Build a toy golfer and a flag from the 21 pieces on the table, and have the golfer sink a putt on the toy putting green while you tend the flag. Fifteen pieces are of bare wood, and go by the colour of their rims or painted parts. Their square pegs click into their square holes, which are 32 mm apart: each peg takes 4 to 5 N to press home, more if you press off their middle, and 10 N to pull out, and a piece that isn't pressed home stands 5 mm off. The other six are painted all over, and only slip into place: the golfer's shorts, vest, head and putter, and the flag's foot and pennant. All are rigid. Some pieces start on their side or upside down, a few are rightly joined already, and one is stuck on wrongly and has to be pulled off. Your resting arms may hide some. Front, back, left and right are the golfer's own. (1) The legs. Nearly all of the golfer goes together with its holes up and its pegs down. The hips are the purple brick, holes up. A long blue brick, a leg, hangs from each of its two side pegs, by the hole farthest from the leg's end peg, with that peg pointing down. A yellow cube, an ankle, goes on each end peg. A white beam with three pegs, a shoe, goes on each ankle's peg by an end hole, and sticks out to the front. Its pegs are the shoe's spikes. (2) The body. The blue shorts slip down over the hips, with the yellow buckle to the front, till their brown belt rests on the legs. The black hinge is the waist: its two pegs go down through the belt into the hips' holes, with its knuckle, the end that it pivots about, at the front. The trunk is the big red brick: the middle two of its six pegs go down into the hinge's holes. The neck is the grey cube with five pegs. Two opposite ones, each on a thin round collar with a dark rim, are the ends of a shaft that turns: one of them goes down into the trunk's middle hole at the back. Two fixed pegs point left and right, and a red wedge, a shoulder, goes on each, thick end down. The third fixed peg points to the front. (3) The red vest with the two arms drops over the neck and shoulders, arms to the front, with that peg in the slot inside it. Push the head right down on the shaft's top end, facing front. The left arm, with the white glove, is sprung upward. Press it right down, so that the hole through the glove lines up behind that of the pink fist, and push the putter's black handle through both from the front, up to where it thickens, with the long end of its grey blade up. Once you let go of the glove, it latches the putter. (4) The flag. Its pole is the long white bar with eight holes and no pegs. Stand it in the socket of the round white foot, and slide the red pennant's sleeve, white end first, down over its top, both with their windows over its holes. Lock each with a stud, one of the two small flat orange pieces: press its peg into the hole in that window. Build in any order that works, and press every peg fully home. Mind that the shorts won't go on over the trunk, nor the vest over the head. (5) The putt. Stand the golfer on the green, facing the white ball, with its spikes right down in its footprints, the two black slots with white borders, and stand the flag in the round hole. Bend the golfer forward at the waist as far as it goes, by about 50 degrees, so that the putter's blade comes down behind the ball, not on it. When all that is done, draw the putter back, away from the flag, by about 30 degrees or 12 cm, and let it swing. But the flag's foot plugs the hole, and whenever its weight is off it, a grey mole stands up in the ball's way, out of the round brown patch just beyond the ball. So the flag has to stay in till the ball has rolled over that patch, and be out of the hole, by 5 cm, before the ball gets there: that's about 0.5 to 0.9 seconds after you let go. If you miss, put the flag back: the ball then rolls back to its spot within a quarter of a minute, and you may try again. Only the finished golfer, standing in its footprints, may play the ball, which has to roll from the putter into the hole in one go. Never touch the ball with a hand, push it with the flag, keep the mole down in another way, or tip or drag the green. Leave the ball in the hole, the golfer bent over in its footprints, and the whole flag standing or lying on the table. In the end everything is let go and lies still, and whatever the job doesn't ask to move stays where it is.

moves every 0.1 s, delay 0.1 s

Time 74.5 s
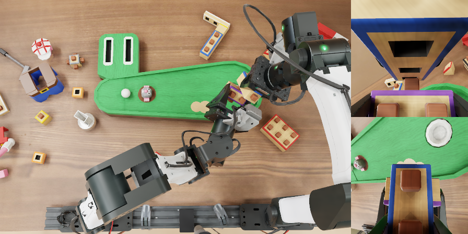C573 R543673323458590512584543468031 L540681326537500593584543467064

L501496501
L501496501
L501496501
L501496501
L501496501
L501496501
L501496501
L501496501
L501497501
L501497500
L501497500
L501497500
L501497500
L501497500
L501497500
L501497500
L501497500
L501497500
L501497500
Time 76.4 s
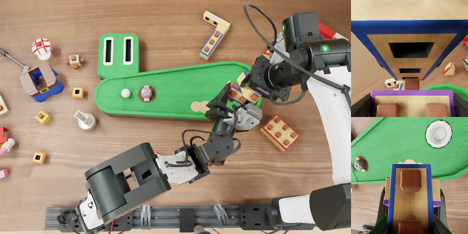C573 R544673323458590513584544468031 L540681327537500593584543467064

L500499500
L499502499
L498503498
L498503498
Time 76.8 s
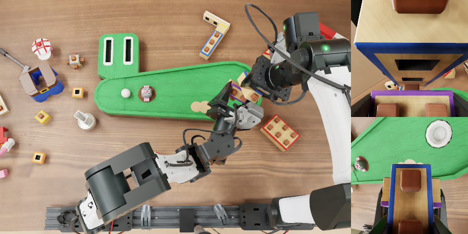C573 R544673323458590513584544468031 L541679327537499593584542467064

R499502499498500499490 L499500499501501501490
R498503498498499500490 L500498499
R497504498 L502495500501501500490
R496504497497499501490 L503493500502501499490
R495505495496498501490 L504490500502502498490
R494506495496498501490 L505487501502502497490
R493507494495498502490 L506485501503502497490
R493507494495498502490 L506484501503502496490
R492508493495498502490 L506482501503502496490
R491508492494497502490 L507479501504503495490
R490509490493497503490 L508476501504503494490
R489510490493497503490 L509474501504503494490
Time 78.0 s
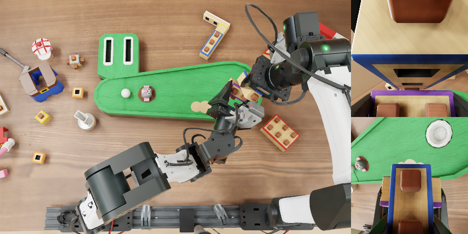C573 R543673323458590513584544468031 L541679327537499593584543467064

R488511489492497503490 L509472501505504493490
R487511488491496504490 L510470501505504492490
R486512487491496504490 L510467501505504491490
R485512487491496504490 L510467501505504491490
R485513485490496505490 L511464502506505491490
R484514484490495505490 L512461502506505490490
R482514483489495505490 L513458502507505489490
R500500500500500500490 L500500500500500500490
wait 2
R499501498 L500498500
R499501498 L500498500500500499525
